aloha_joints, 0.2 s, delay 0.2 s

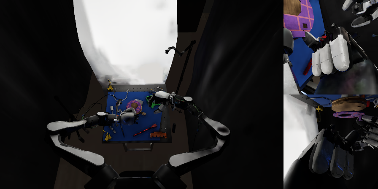R joints -21 -50 69 -75 34 50, 397 -101 167, -54 82 -19, -84 -53 6, 41, tips 46 107 67, 49 41 73, 27 75 4, 40 74 -11, 54 71 -26. L joints 33 -53 49 71 -37 76, 396 46 117, 41 -16 -90, -32 -95 2, 20, tips 31 -98 70, 28 -53 73, 13 -73 13, 26 -76 -3, 41 -77 -15. Camera -139 -24 1206, 53 0 -85, 0 -100 0
[0.574, -0.925, 0.862, 1.239, -0.646, 1.323, 0.22, 0.031, -0.098, 0.070, 0.028, -0.053, 0.073, 0.013, -0.073, 0.013, 0.026, -0.076, -0.003, 0.041, -0.077, -0.015, -0.362, -0.880, 1.207, -1.310, 0.590, 0.870, 0.42, 0.046, 0.107, 0.067, 0.049, 0.041, 0.073, 0.027, 0.075, 0.004, 0.040, 0.074, -0.011, 0.054, 0.071, -0.026]

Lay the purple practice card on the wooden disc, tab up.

[0.618, -0.951, 0.907, 1.200, -0.694, 1.389, 0.00, 0.031, -0.098, 0.070, 0.028, -0.053, 0.073, 0.013, -0.073, 0.013, 0.026, -0.076, -0.003, 0.041, -0.077, -0.015, -0.362, -0.880, 1.207, -1.310, 0.590, 0.870, 0.48, 0.046, 0.107, 0.067, 0.049, 0.041, 0.073, 0.027, 0.075, 0.004, 0.040, 0.074, -0.011, 0.054, 0.071, -0.026]
